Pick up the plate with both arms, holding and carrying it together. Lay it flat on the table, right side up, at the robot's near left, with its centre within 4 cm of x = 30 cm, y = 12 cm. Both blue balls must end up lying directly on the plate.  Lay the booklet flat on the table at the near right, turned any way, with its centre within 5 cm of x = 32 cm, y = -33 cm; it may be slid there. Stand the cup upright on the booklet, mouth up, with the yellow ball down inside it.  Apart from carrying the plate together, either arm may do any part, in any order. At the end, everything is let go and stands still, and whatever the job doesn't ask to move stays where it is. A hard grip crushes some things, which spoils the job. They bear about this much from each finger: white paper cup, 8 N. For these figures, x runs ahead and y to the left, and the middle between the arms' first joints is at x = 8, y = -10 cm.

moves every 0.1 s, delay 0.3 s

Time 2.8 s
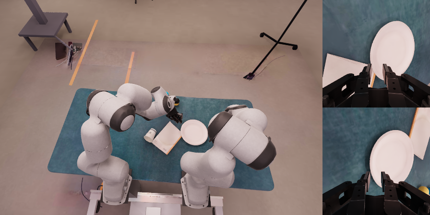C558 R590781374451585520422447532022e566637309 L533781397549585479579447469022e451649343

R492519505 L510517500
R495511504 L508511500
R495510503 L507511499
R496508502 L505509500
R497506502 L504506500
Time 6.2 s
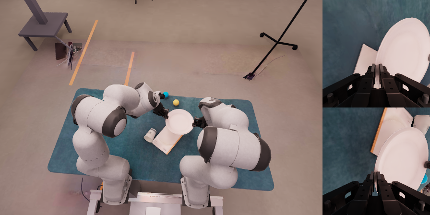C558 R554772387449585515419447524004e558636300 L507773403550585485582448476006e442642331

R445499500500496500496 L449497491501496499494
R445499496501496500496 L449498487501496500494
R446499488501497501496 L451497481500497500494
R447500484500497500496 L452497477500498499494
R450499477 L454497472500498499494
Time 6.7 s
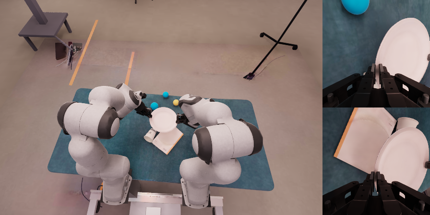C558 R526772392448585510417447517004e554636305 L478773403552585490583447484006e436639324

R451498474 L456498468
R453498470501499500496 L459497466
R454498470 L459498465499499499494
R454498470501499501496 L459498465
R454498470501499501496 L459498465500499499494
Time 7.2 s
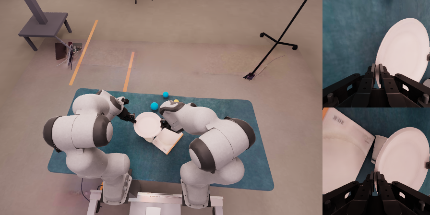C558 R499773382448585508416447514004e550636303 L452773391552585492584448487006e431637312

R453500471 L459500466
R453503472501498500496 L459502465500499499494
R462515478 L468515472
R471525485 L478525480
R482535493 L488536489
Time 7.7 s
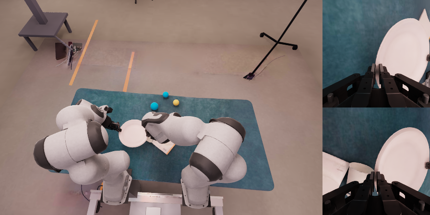C558 R476773366447585507416447512004e545636302 L428773375552585493584447489006e429637302

R486537497 L492540493
R491530501 L497533496
R493524502 L499526497
R495514503 L501515499
R496508503 L502511498
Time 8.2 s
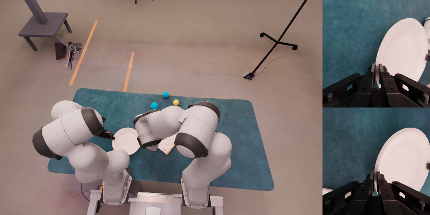C558 R465789358448585506416447511004e533641320 L417789367552585493584447489006e423638315

R498504504 L503507499
R498503504 L503505499
R497501503501500500518 L503502499500499500516
R497499503501500500518 L503501499500499500516
R498498503500500500516 L504500499500499500515
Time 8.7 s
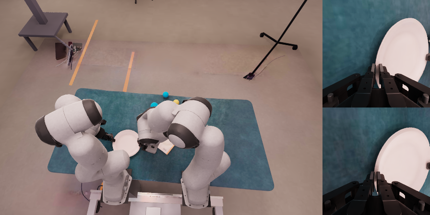C558 R464796358448585506416447511004e528645328 L416796366552585493584447489006e420640325

R502500503500500499507 L501499499500500500507
R504500504
R504500504
R502500503
hold
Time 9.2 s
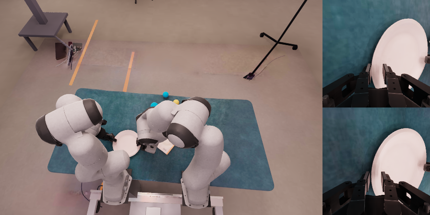C558 R463796358447585506416447511022e528646329 L417796366552585493584447489022e420640326

hold
hold
R504493500 L495492500
R509485500 L490484501
R511473501 L488469505
R511467502 L491462507
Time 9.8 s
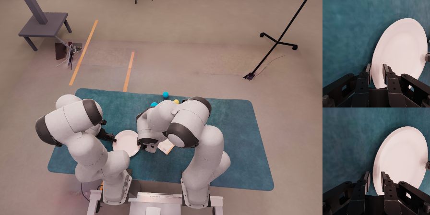C558 R463796359448585506416447511022e529645327 L416796366552585493584447489022e420640324

R509458508500497500500 L504458519500501502540
R510452512501495500500 L515460529501502504540
R518460520504483499540 L534479540501504507540
R524473525507471497540 L543496543501505509540
R526492528505470497540 L547507545502505510540
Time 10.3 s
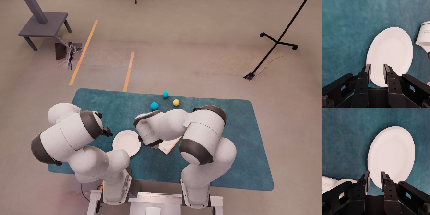C558 R468779362448585507415447508022e538638312 L414778372551586494585449488029e425637309

R521496528506473498540 L545504546503505509535
R512499515504480499540 L544501546502504509527
R509499510503487499535 L545503545502504509518
R505500504501493499527 L545504546502505510510
R502500502500498500519 L544503545502505509500
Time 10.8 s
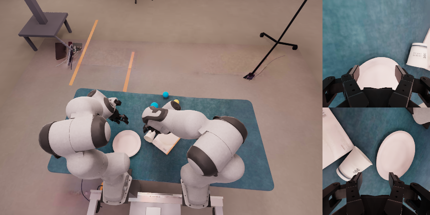C558 R479769374451587494420453462054e546636302 L437775393536593493591464478070e431637312

R499501498499500500510 L543502545502505509500
L544502545502505510500
L545503545502505510500
L545503546502504510500
L541503543501504509500
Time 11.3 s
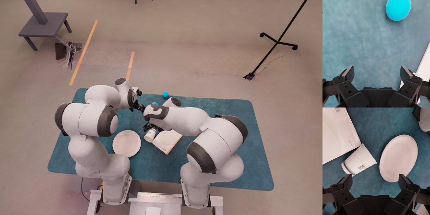C558 R481769376453588491423455454085e547636304 L461775415519598496593481467085e435640328

L539502540501504508500
L529501530501503506500
L520502521501502505500
L508502508
L503502503
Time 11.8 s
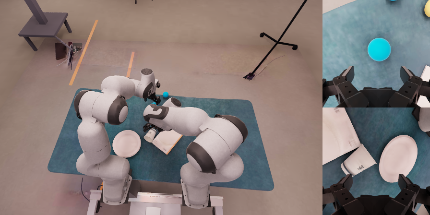C558 R481769375453588491423454455085e547636304 L484776436503600499591497459085e441648345

L501502499
L502501499
L503501499
L503501500
L502501500
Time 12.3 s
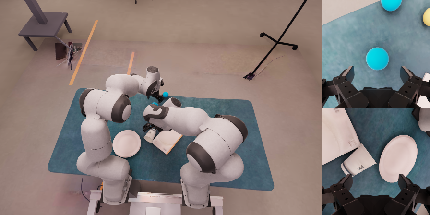C558 R481769375453588491423454455085e547636304 L486776439499600500591501459085e444651349

hold
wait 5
L499509500
L499518500
L498527501
L498528501
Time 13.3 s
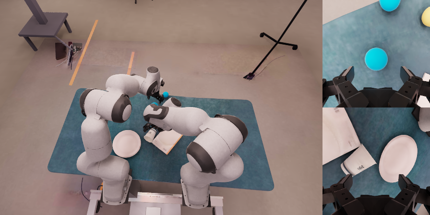C558 R481769375453588491423454455085e547636304 L487777439500600500591500458085e444651349

L498525501
L499523500
L499520501
L499518501
L499509501500500500460
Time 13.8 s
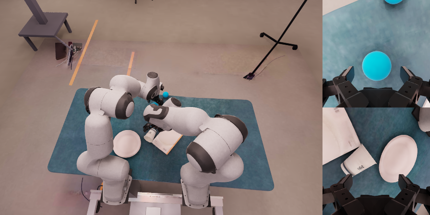C558 R481769375453588491423454455085e547636304 L487790439500600499591500458085e445656355

L500502501500500500460
L500497501500500500460
L499498499500500500463
L499499498500500500472
L499499499500500500480
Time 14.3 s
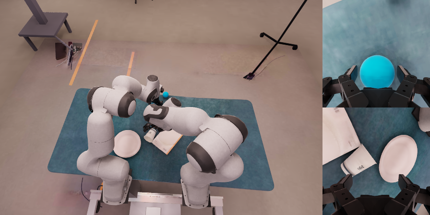C558 R481769375453588491423454455085e547636304 L487796439500600500591500458068e446659359

L499500499500500500485
L500500500500500500485
L500500500500500500485
L498490497
L496480494
L488466482499500501490
L481460471497500501490
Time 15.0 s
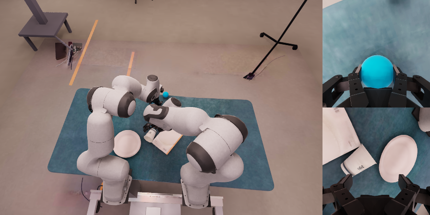C558 R481769375453588491423454455085e547636304 L486795439500600500591500458050e446657357

L472472456494500500490
L466486449493500500490
R500501501502494500500 L464499445492500500490
R501502501504487500500 L465500446493500501490
R501503502506478499500 L466498447492500501490
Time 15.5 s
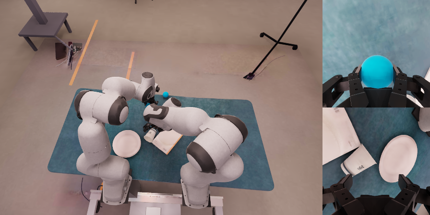C558 R481769375453588491423454455085e546636304 L476780425499600494591499458050e441647342

R502504502508471499500 L465498447492500501490
R502505503509466498500 L464498447492500500490
R503507503509464498500 L464498447493500500490
R502507503510463498500 L464498447493500500490
R502506504510463498500 L465498447492500501490
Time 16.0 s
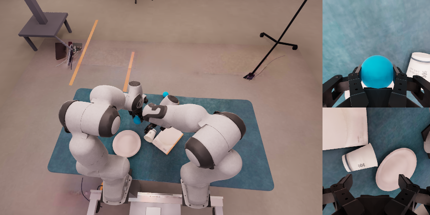C558 R481771375459590484447462424085e546636308 L456781397496598479591494459050e436640326

R503505503510464498500 L471509457494500501490
R502505503510464498500 L476519466497500501490
R501506503510463498500 L486526481
R501507503510463498500 L492525490
R501507503510464499500 L498519501
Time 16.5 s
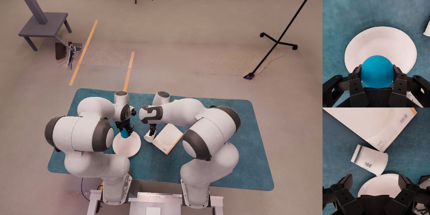C558 R482774377476595478510480402085e544638315 L438783372495594466591491460050e433637312

R502506503511464499500 L499515502
R502506503511466499500 L499509502
R502506503510469498500 L499505502
R502505503507477499500 L499502502500500500521
R501503503505484499500 L499500502500500500521
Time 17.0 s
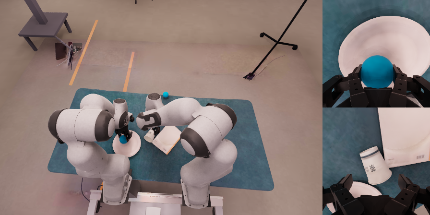C558 R482777378492599486571496430085e542638317 L435793368495594466591490460050e432638320

R500501501503492500500 L499500501500500500521
L499500501500500500514
L499500501500500500506
hold
hold
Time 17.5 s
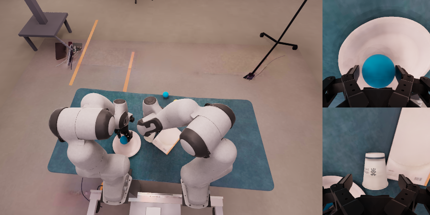C558 R483779379497600493590500456085e541638317 L435794368495594466591490460069e432638321

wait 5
R500510500 L501491503
R499519499 L501483506
R498528499500499500500 L501469508
R498528501 L502462507
R499526502 L502466503
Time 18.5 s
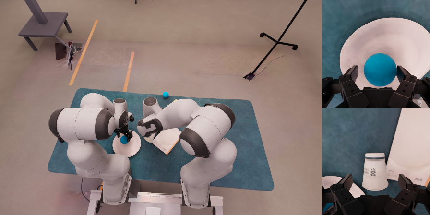C558 R483781378497600494590500456085e541639319 L434792369495594466591490460072e432638320

R499525502 L502474501
R499523501 L502490499
R499521501 L502497500
R499511502 L501501499
R499504502
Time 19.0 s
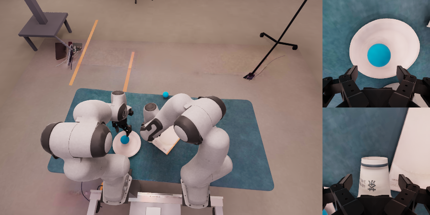C558 R482794378497600494590500457085e537643331 L435777372495594466591491460072e432637306

hold
hold
hold
hold
hold
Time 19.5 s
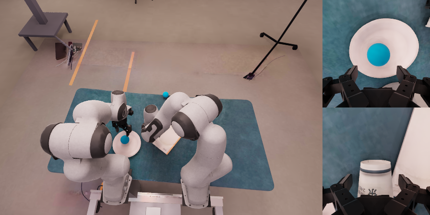C558 R482798379496600494590501457085e535646335 L435777372495594466591490460072e432637305

hold
R500500500500500500478
R500500500500500500478
R500500500500500500482
R500500500500500500491
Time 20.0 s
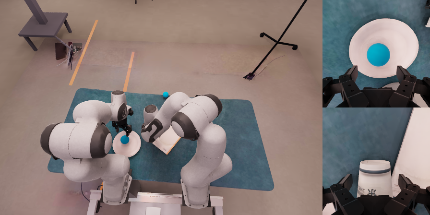C558 R482798378497600494590500457083e535646335 L435777371495594466591490460072e432637305

hold
hold
R497499493
R493498486
R492494482495500502500
R493491484491500504500
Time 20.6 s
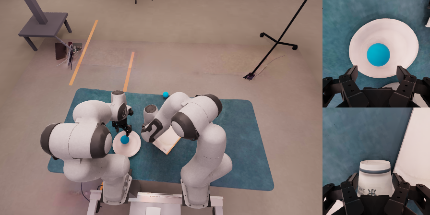C558 R482799378497600494590500457063e535646335 L435777371495594466591490460072e432637305

R496489489485500506500
R495488490483500508500
R494486489481500509500
R494486490482500509500
R495481492482500509500
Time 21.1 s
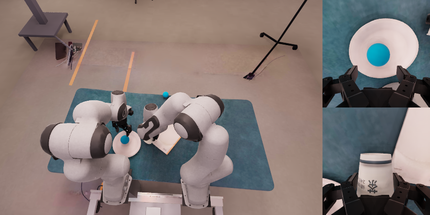C558 R479795371491597479590499456063e538645334 L435777371495594466591490460072e432637305

R495476494482500509500
R498474498485500507500
R498476500489500505500
R498488499495500503500
R499496498
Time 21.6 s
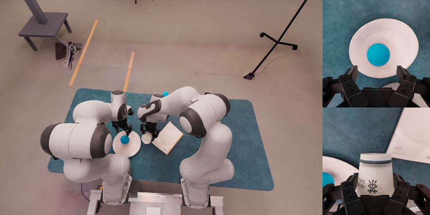C558 R477785367476583450590499456063e543645337 L435777371495594466591490460072e432637305

hold
hold
hold
hold
hold
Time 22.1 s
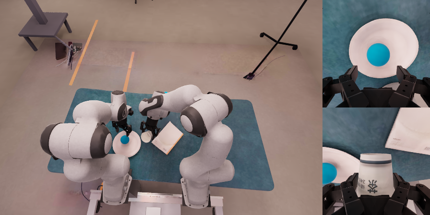C558 R476781366474579444590499457063e545645337 L435777371495594466591490460072e432637305

hold
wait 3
R509495501497502502500
R518491502493505503500
R537489504487510507500 L507500509501500500500
R547492505483513510500 L513500518503500500500
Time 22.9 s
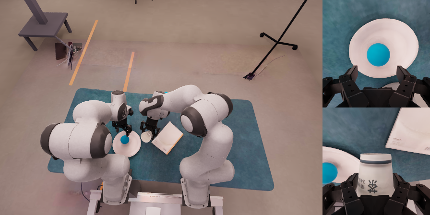C558 R477781366473578444590500456063e546645337 L435777371495594466591490460072e432637305

R555497505481515513500 L525501535505500499500
R554500506481515513500 L531503544506500498500
R542509504485512512500 L537503553507499498500
R534516504489508510500 L538503554508499499500
R517521502494503505500 L539503555508500498500
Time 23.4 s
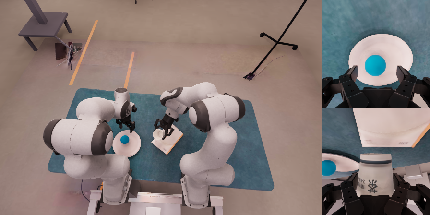C558 R498777367448556436578500437063e556646341 L442777381496596472591491459072e433637310

R507520502497501502500 L538503554508500498500
R501517502 L537503555508499498500
R502517502 L537503555508499499500
R506513505 L538503555508500499500
R508508508 L537503556508500499500
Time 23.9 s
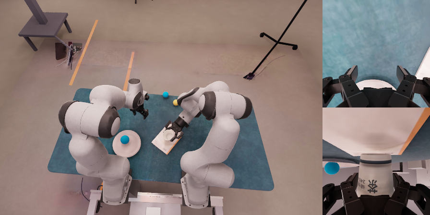C558 R510785368434539436570501428063e568655353 L464777408501599487591493459072e437641328

R508503508 L537503556508500499500
R506502506 L536503556508500499500
R505503503 L537504557508499499500
R504503503 L536504556508499499500
R503501502499500500522 L535504553508500499500
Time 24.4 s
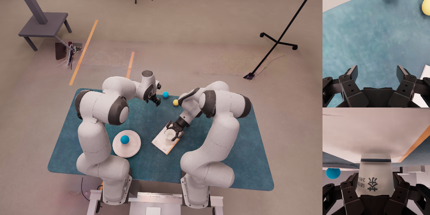C558 R513790371434540436570501428063e569659356 L486778436505600502591496458072e442649346

R502500501499500500522 L533503551508500499500
R501500499499499500519 L523503539506499500500
R501501500499499500510 L515503528504499500500
L505502512
L500501505
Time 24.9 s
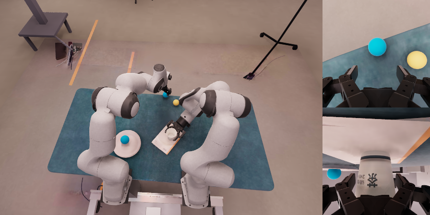C558 R514790372434539436569501428078e570660357 L505778461509598516591499458072e450661359

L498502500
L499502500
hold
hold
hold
